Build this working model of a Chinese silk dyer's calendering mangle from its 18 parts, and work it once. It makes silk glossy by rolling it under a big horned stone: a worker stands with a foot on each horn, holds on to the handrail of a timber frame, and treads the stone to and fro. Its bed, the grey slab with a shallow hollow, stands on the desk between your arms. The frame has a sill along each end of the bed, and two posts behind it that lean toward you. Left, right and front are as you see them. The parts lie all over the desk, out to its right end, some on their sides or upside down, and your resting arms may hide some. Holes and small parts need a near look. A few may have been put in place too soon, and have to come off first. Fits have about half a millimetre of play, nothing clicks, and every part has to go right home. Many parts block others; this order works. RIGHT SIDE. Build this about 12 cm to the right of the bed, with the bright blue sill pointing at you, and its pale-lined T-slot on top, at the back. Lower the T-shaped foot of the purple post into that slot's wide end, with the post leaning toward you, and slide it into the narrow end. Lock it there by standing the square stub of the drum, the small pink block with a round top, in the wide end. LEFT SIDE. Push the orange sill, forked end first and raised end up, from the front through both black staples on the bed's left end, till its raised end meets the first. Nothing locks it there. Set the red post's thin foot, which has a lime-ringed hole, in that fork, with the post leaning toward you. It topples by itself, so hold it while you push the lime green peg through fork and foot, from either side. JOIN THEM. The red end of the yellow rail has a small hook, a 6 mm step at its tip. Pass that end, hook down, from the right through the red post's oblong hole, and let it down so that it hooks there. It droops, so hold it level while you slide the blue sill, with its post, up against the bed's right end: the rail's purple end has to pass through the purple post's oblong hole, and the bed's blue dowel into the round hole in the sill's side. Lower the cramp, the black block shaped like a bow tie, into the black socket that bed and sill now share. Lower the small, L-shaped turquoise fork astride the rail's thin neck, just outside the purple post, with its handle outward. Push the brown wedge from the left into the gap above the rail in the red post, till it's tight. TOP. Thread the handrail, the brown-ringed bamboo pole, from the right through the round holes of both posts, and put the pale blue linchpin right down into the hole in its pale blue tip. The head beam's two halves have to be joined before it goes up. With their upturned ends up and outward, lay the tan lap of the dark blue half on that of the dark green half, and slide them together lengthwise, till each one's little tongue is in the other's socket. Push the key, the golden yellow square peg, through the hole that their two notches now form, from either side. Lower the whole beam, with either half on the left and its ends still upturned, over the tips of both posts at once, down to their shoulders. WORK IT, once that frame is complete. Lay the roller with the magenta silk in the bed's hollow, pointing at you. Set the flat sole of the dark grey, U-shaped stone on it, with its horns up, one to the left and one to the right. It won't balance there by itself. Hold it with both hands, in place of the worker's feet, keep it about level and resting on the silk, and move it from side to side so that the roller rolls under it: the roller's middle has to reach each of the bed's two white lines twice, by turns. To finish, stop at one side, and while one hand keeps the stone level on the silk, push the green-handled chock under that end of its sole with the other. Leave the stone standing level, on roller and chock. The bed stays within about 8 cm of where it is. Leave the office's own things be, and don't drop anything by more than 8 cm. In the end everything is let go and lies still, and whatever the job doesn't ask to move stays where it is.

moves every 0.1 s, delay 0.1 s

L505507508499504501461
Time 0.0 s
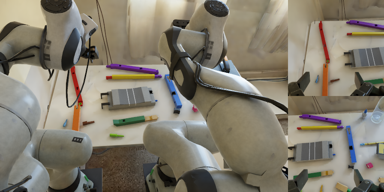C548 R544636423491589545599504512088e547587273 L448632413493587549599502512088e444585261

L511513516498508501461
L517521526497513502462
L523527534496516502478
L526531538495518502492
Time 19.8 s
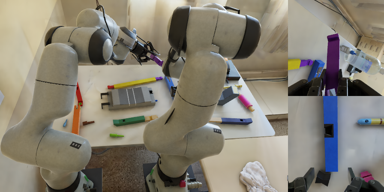C548 R568714442499600500598501521067e548563364 L533692506576561524543426552026e457596389

L517499476479481491490
L519500475479482491490
L521500475479482491490
L522501475479482491490
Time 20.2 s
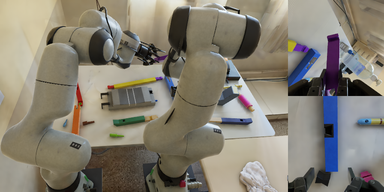C548 R568714442499600500598501521067e548563364 L540693502578557525524435572026e458596389

L523502475478482490490
L524503475478483490490
L524504476478484490490
L515504481484488494490
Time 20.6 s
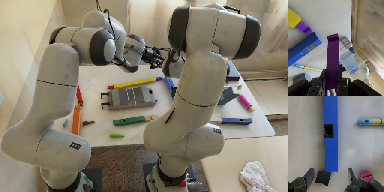C548 R568714442499600500598501521067e548563364 L548693498581552527503449586026e460596388

L514505484485489494490
L513505485486490494490
L513506486486490494490
L509507487489493497490
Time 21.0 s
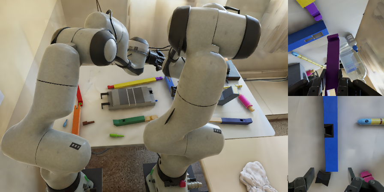C548 R568714442499600500598501521067e548563364 L554693495583548529490462592026e461596388

L506510489491494499490
L503511491493495499490
L503512492494496500490
L503513492494496500490
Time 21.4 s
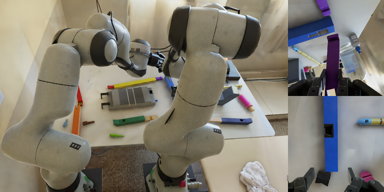C548 R568714442499600500598501521067e548563364 L556694493583547529485469594026e462597389

L503513492495496500490
L504513493495496499490
L503510494496497500490
L502508495497498501490
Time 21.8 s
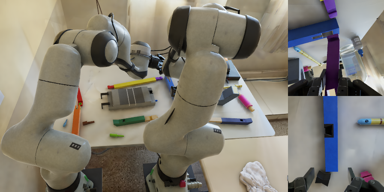C548 R568714442499600500598501521067e548563364 L557697492583547529482473595026e462598389

L501505497498498501490
L501503497
L501502498
L501502498
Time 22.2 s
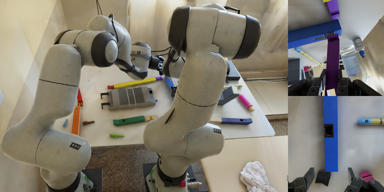C548 R568714442499600500598501521067e548563364 L557698491583547529482474595026e462598389

L501502497
L501502497
L500501498
L499501498
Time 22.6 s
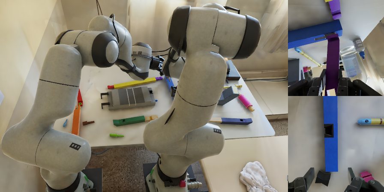C548 R568714442499600500598501521067e548563364 L558699491583548530481475595026e463598389

L498500499
L497500499
L497500499
L498500499
L498500499
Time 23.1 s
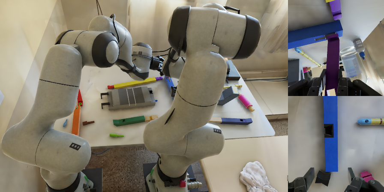C548 R568714442499600500598501521067e548563364 L558699491583548530480475595026e463598389

L499499498
L500499498
L500499498
L500499498
R499511500 L500499498
R499519500 L500499498
R499526500 L500498498
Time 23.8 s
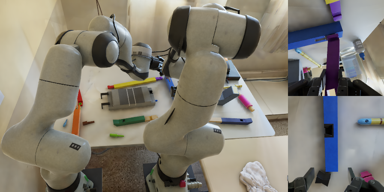C548 R568715441499600500598501521067e548563365 L557699491582548530480475595026e463598389

R500525500 L500498499
R501525501 L500498499
R502522502 L500498499
R502519503 L500498499
